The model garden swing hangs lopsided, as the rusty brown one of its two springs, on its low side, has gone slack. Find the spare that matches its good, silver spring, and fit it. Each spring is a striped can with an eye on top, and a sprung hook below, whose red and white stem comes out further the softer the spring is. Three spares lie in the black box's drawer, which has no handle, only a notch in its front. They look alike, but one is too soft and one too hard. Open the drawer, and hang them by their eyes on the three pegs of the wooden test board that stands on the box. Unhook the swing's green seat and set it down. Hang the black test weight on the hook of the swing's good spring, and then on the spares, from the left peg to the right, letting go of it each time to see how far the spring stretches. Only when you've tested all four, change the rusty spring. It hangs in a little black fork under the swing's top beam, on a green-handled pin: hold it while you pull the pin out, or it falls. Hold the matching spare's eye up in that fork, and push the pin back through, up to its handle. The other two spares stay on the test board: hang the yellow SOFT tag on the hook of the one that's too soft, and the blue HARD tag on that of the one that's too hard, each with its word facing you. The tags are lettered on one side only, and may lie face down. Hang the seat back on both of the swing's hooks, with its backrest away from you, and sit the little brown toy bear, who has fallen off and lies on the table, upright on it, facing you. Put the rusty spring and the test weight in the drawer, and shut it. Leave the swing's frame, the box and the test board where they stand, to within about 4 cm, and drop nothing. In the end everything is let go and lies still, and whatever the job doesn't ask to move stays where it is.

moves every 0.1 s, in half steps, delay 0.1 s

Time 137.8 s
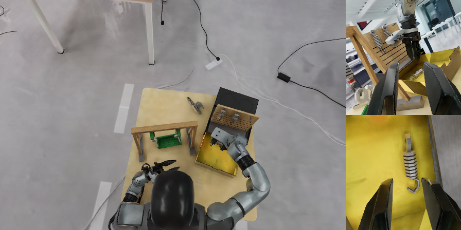C566 R566752324488597523556487582029e580696273 L512733298592475530538548421026e456739244

R515510505486498490500
R515508505488498492500
R515506505488498492500
R515504505491498494500
R513504506491498494500
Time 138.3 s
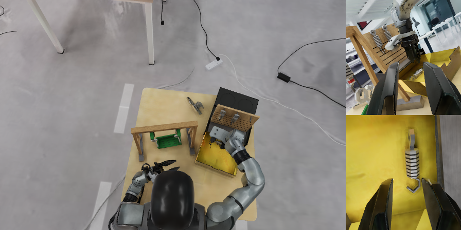C566 R566754325492599513552493585029e576696278 L512733298592475530538548421026e456739244

R513504506491500494500
R511504506491500494500
R513504506490500492500
R513504506490498492500
R513502506493498493500
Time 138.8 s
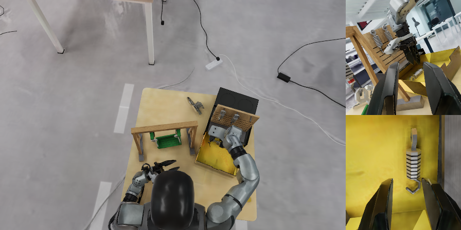C566 R566756325495600505548498588029e572697282 L512733298592475530538548421026e456739244

R515502505493500493500
R513502506491500494500
R513500506493500495500
R515498505
R515496503
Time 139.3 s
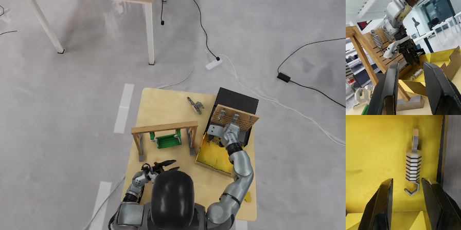C566 R567757326497600498545503589029e568698285 L512733298592475530538548421026e456739244

R509496502
R509494502
R509494502
R511494504
R511494504
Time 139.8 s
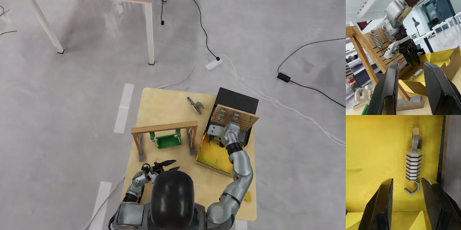C566 R567757326497600497545504589029e568698285 L512733298592475530538548421026e456739244

R511494504
R511494504
R511494504
R511494502
R509496502
R509496502
R511496504
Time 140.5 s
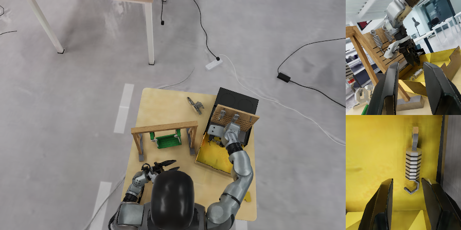C566 R567757326497600497545504589029e568698285 L512733298592475530538548421026e456739244

R509496502
R509496502
R509494502
R509494502
R509496502
R511496504
R511494504
R511494504e500498500
R511496502e500498500
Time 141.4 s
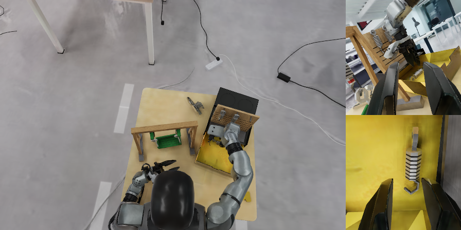C566 R567757326498600497545503589029e568698285 L512733298592475530538548421026e456739244

R509494502e500498500
R509496502e500498500
R509496502
R509496502
R509496502
R511496502
R509496502
R509496502
R511496502
R509496502
R509496502
R509496502
R509496502
R509496502
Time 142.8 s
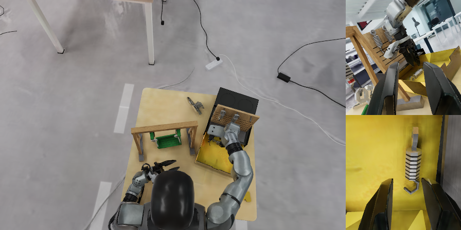C566 R567757326498600497545503589029e568698285 L512733298592475530538548421026e456739244

R507496503
R507496503
R505498503
R505498503
R505498503
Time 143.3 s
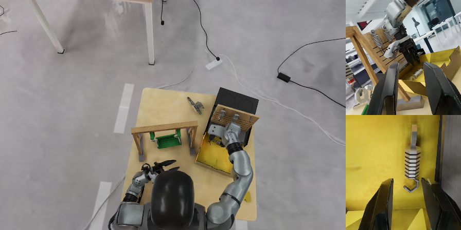C566 R568757326498600497546504589029e567698285 L512733298592475530538548421026e456739244

R503498504
R502498502
R502498502
R503498504
R503498504
R503498504
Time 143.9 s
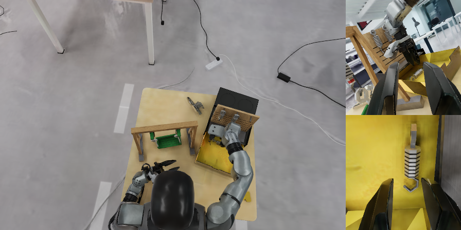C566 R568757326498600497546504589029e567698285 L512733298592475530538548421026e456739244

R504498501
R505504503
R505510505504500497500
R507522507
R510530508505500495500
R510526510507500495500
R509526506505498495500
R512526508506500497500
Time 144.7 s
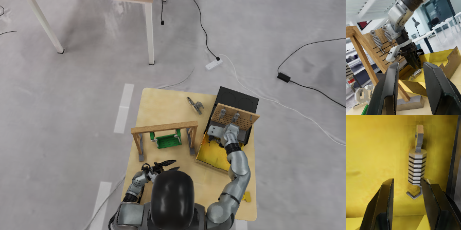C566 R568761326498600498546503589028e566700285 L512733298592475530538548421026e456739244

R511526506
R511520504
R508522500
R507524497
R507526495
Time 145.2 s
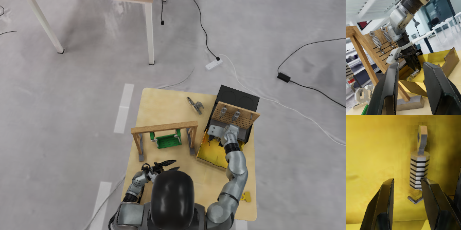C566 R568763328498600501546500589027e564701286 L512733298592475530538548421026e456739244

R506526491
R506526487
R504526487
R504526487495498497473
R505526485495498497473
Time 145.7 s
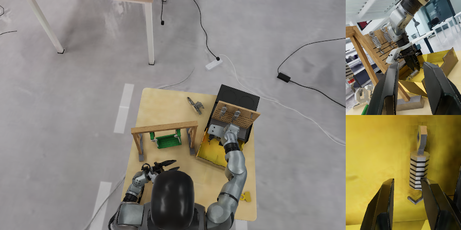C566 R569763330499600504546497589020e563701286 L512733298592475530538548421026e456739244

R499526476490498500487
R498526476490498500500
R499526476492500500500
R498526476492500500500
R498522476490500500500
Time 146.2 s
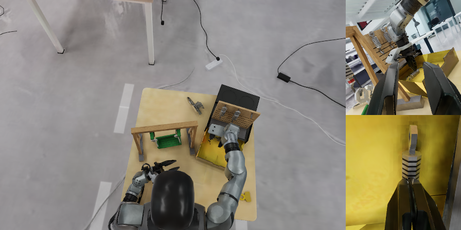C566 R570763331500600505546495589000e563701286 L512733298592475530538548421026e456739244

R499518476490500500500
R497508472490500500500
R494498471492500500500
R494488469492500500500
R492478477
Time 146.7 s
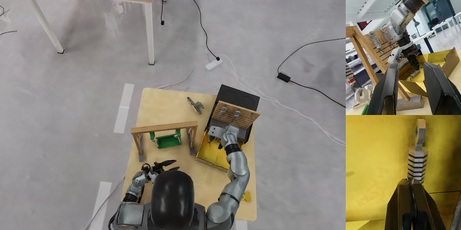C566 R570762327501600502546498589000e566701285 L512733298592475530538548421026e456739244

R488476478
R488474482
R487472484
R488470488
R490478492
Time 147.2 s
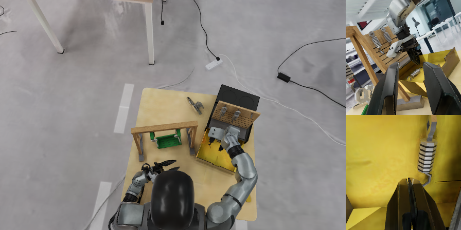C566 R568757324502600501545499589000e571697282 L512733298592475530538548421026e456739244

R495478493
R497474494
R497468494
R495474495
R495486495
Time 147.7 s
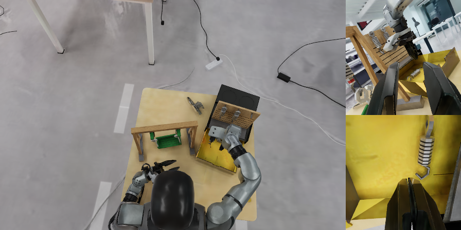C566 R568751323502600501545499589000e573694281 L512733298592475530538548421026e456739244

R497496496
hold
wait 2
R497502494501500504500
R494506489
R489512484501496506500
